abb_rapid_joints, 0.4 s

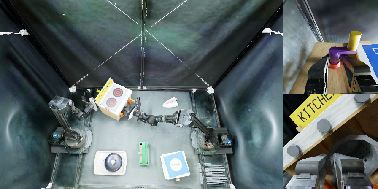R joints -17 40 6 13 -47 30, 217 157 112, 43 90 -2, 70 -35 -62, 8. L joints 76 15 71 -158 77 88, 319 300 87, 80 -58 -16, 13 -9 99, 21. Camera -219 12 1231, 44 -1 -90, 1 -100 1
T_ROB_R: MoveAbsJ [-17.0,39.9,6.3,12.7,-47.4,30.0], vmax, fine, tool0;
T_ROB_R: g_MoveTo 7.6;
T_ROB_L: MoveAbsJ [76.5,15.0,71.3,-157.6,76.7,88.2], vmax, fine, tool0;
T_ROB_L: g_MoveTo 20.9;

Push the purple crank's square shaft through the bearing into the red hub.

T_ROB_R: MoveAbsJ [-16.9,39.7,6.2,12.8,-47.1,29.9], vmax, fine, tool0;
T_ROB_R: g_MoveTo 0.0;
T_ROB_L: MoveAbsJ [74.6,13.1,71.4,-158.8,73.5,87.9], vmax, fine, tool0;
T_ROB_L: g_MoveTo 0.0;
